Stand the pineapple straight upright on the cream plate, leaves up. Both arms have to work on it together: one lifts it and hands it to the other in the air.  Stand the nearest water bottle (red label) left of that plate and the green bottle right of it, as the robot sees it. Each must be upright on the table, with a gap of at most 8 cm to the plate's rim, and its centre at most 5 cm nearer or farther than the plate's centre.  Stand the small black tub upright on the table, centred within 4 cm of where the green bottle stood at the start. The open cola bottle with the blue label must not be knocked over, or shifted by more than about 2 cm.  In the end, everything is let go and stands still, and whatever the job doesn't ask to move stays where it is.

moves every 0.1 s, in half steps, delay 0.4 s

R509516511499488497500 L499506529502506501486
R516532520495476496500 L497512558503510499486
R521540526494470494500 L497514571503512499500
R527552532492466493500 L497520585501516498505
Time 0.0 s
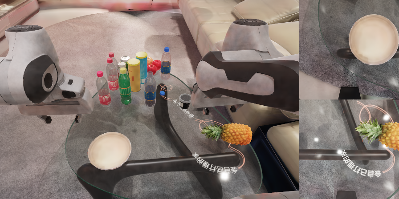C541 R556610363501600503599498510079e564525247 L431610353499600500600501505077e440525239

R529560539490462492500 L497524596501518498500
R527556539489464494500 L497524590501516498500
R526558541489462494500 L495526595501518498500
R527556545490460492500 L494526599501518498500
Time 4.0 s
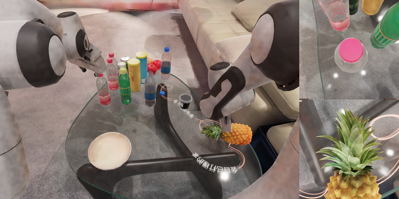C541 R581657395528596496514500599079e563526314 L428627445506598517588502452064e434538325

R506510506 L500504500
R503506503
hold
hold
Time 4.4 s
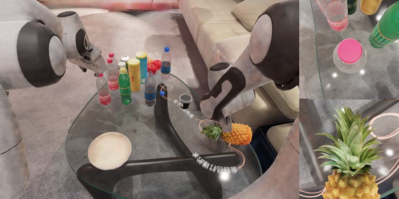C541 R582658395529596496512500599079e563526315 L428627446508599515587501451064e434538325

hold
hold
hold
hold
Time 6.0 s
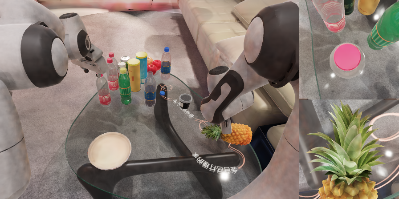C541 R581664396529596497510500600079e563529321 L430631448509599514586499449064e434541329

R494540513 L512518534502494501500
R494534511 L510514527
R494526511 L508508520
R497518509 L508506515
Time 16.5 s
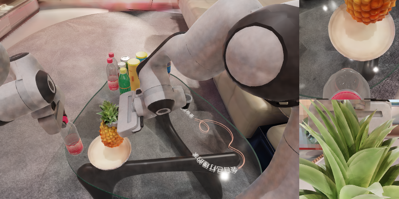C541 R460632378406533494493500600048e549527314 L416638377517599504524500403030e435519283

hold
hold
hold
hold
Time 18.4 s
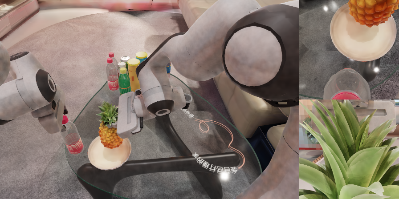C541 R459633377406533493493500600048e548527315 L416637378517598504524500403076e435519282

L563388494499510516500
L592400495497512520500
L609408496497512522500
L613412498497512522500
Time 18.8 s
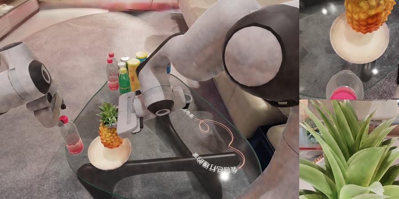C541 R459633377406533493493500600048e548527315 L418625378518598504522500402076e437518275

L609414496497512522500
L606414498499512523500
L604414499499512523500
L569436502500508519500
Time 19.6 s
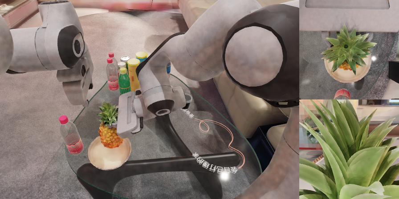C541 R459632377406533493493500600048e549527314 L449602376506600500507500400076e443519260

L489494507499496508500
L491494508500498506500
L496494507
L500498506
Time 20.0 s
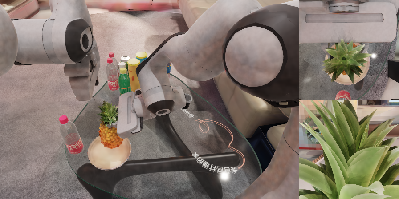C541 R459632377406533493493500600048e549527314 L452599376503600500506500400076e443519259

L503500505
L503504503
L502504501
hold
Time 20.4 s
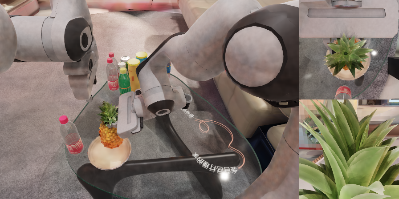C541 R459632377406533493493500600048e549527314 L451598376500600500507500400076e443519259

hold
hold
hold
L516524501501500496500
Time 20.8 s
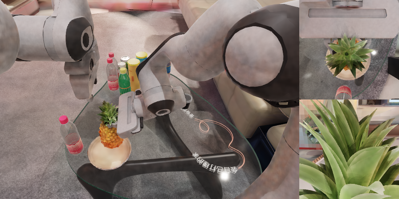C541 R459632377406533493493500600048e549527314 L451598377500600500507500400076e443519260

L530550504501500492500
L539562505501500490500
L544582506503498486500
L545588505503498484500
L542586501504498487500
L532562500504498489500
L526552498505498491500
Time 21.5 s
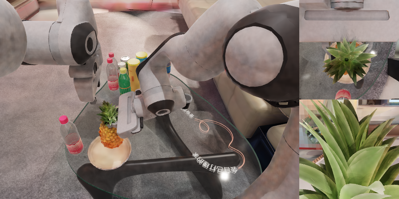C541 R459632377406533493493500600048e549527314 L454604377502600499506498400076e443519263

L522544499506498494500
L520542498506498496500
L518540496506498496500
L516536495506498496500
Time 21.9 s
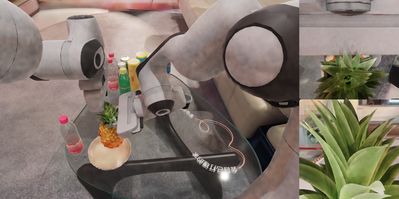C541 R459632377406533493493500600048e549527314 L458614378505600498506497400076e443518268

L514532496506496496500
L514530496506496496500
L514528496504496495500
L515528494504498495500
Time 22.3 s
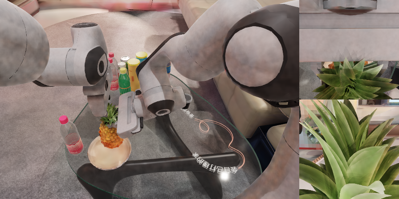C541 R459632377406533493493500600048e549527314 L460619378506600498505498400076e443518271

L512524496506498496500
L512518496506498496500
L510512495506498496500
L508510494506498496500
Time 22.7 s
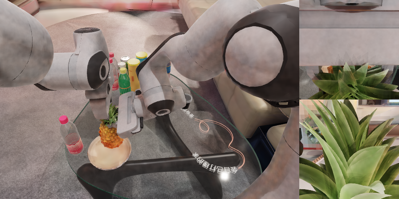C541 R459632377406533493493500600048e549527314 L461622378506600498506498400076e443518273

L508508494506498496500
L508508494506498496500
L506508494504498495500
L502504494503498497492
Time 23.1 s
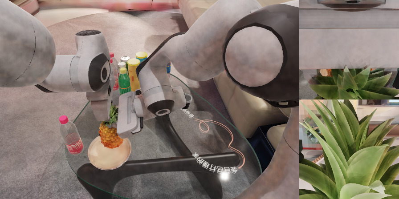C541 R459632377406533493493500600048e549527314 L461623378506600498505498400076e443518274

L499500496503498499492
L497496497500500500484
L497494497500500500484
L497496497500500500484
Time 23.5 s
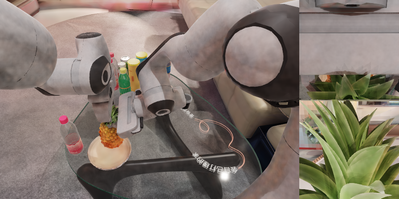C541 R459632377406533493493500600048e549527314 L462624378507600500506499400074e443518274

L496496501500500500484
L496496501500500500492
L497496501500500500484
L497496501500500500492
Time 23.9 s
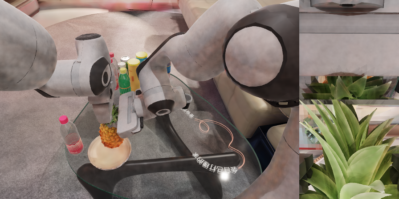C541 R459632377406533493493500600048e549527314 L463625378508600500507500400049e443518273

L497496501500500500492
L497496501500500500492
L497496501
hold
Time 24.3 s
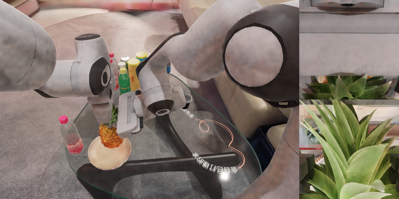C541 R459632377406533493493500600048e548527314 L462625378508600500507500400048e443518273

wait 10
R502504501500500500531
R502504501500500500531
R502502501500500500524
R501498504 L504504499
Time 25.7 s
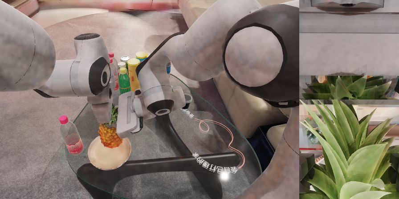C541 R459632377406533493493500600048e548527314 L462624378508600500507500400048e442518273

R498496506 L507508498
R498496506 L507508498
R496496505 L509508499
R497496503 L508508501
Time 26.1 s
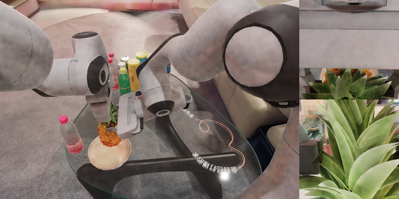C541 R460633376406533493493501600079e548527314 L461623378508600501508501400048e442518272

R497496503 L506508500
R528498505 L506506502
R558500505 L503506503
R562500504 L501502503
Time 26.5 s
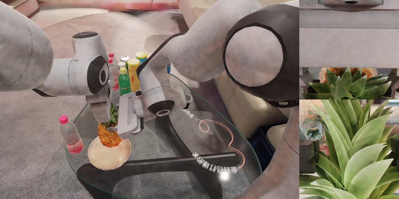C541 R460633377406533493493500600078e549527314 L462623378508600501507500400048e442518272

R580496500501500498500 L501500504
R588492496501498496500 L501498504
R569490489 L501498504
R557488488499498489500 L481522500
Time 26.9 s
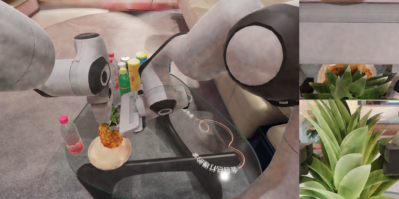C541 R463633378406533494493500600078e549527314 L462624377508600500506499400048e443518272

R546488488500498481500 L461546497
R542486489499498477500 L446564497
R535488491499500478500 L447562495
R538488494499502477500 L456562492
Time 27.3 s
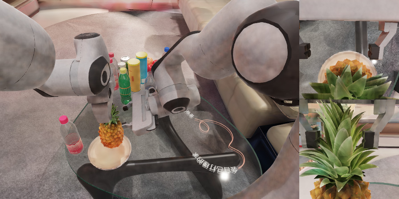C541 R473633381406535495494499600078e552525312 L462624377508600500506499400048e442518273

R540492493500502475500 L471558492
R542494495501502473500 L479552493
R540494494500502475500 L483548494
R535492495499502477500 L485536495
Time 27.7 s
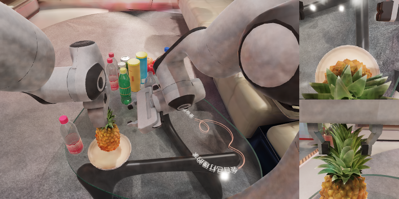C541 R479631381410543493492499600078e553523308 L456632378509600499508498400048e442519278

R534494494499502478500 L485526495
R532496494500502481500 L485518495
R530496493499502483500 L485516495
R530496493499504483500 L485514493
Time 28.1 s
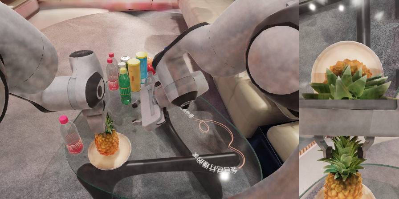C541 R483631382415552494492499600078e553522304 L456638377509600499508498400048e441519282

R530496493499504483500 L485516493
R525498494499502485500 L485514493
R520498492499502489500 L485510493
R513500492498502493500 L485508493
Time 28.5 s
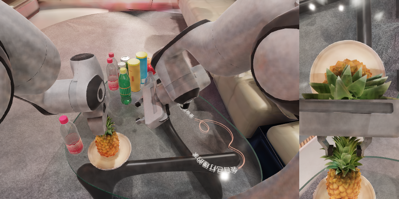C541 R486630382420559494492499600078e553521301 L456641378509600499508498400048e441519284

R511502491497502495500 L485506493
R511502491497502495500 L485506493
R511502491 L485506493
R509500492 L487504494
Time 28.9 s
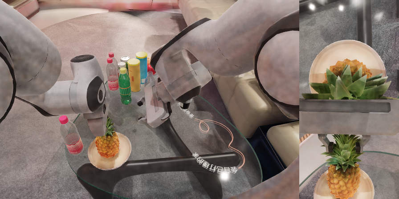C541 R488629383422562494492499600078e554521299 L456641378509600499508498400048e441519285

R506500494 L491502495
R501498496 L495498496
L499496497
L501496498
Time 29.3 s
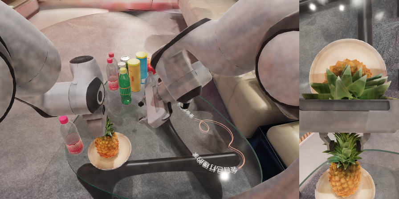C541 R489630382423564494492501600078e554521299 L454642377509600500507499400048e441519285

L501496498
L501496498
L501496498
L501496498
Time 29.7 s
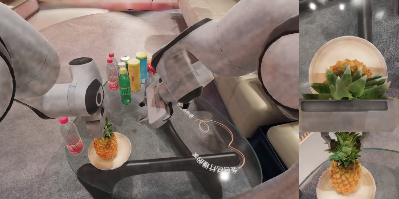C541 R490629381423564494493501600078e554520298 L454643377508600500507499400048e441519285

hold
hold
hold
hold
hold
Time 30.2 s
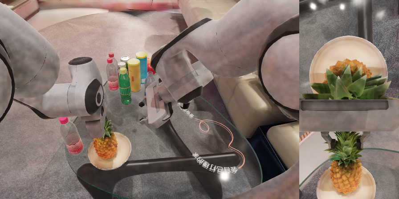C541 R489629381424564494493500600078e554520297 L454642377508600501507500400048e441519285

L502500501500500500530
L502500501500500500530
L503500499500500500521
hold
hold
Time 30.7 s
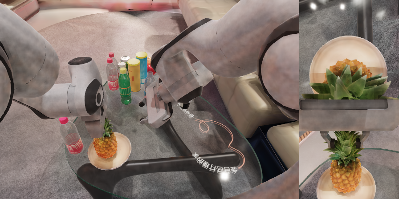C541 R490629381424564494493500600078e554520297 L454642377508600501507500400052e441519284

hold
hold
hold
R522510522498508493500 L500482500
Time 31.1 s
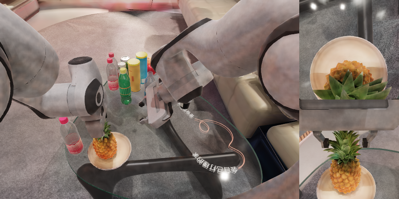C541 R490629381424564494493500600078e554520298 L454642377508600501507500400077e441519284

R543516542496514488500 L500462500
R561522558495520484500 L500442500
R547516549496516488500 L500448500
R549518555496516488500 L500440500
R554518558494518485500 L499438502
R564522568493520483500 L501432503
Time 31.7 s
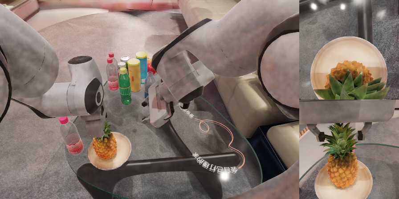C541 R494631385427568498499502600078e554521299 L454640377508600501506501400077e441519282

R549516555494516487500 L501446504
R550518557494516487500 L502448518497494497500
R554520560494518487500 L503450528497490497500
R561522569493520483500 L503448541497486495500
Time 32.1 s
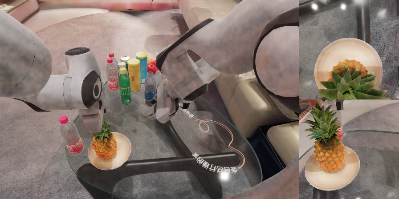C541 R503634392433574503508504600078e555521302 L453632376507600502506501400077e441518275

R547516556494516487500 L505460535497488495500
R550518557494516487500 L504472556498482493500
R554520560494518487500 L504486575499476491500
R564522568492522485500 L505494597498470489500
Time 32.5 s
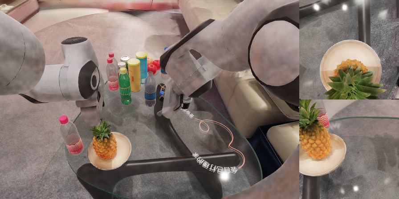C541 R510636399439579506516505599078e556523306 L453625378508600503508502400077e442518272

R549516555495518490500 L505504584498474489500
R550518557494518487500 L504510594498474489500
R554520560494518485500 L505514603498470487500
R562522567493520483500 L505512616501466485500
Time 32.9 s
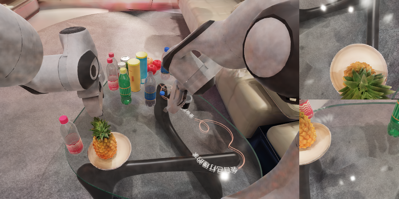C541 R518639406446584509525506597078e557524311 L454620384509599506516505401077e441518274

R549518556495516490500 L507512599500474487500
R552520560494518487500 L505516603501474485492
R555522563494520485500 L505518609503472486492
R563522570493522483500 L506518620503468486493
